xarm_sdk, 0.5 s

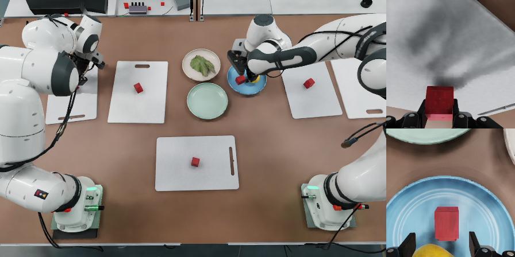R 560 -225 55, 0 1 -100, 89 46 0, 67. L 524 631 44, -48 52 -71, -74 -68 1, 32. Camera -92 26 1038, 36 1 -93, -1 -100 -1
right.set_servo_cartesian([559.7, -224.8, 55.1, 179.9, -0.3, 117.3])
right.set_gripper_position(640)
left.set_servo_cartesian([523.7, 631.0, 44.2, 179.2, 45.1, -48.1])
left.set_gripper_position(306)

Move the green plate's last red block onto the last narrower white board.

right.set_servo_cartesian([559.5, -224.5, 55.1, 179.9, -0.3, 117.3])
right.set_gripper_position(646)
left.set_servo_cartesian([524.8, 643.4, 54.2, 179.6, 47.8, -49.5])
left.set_gripper_position(0)
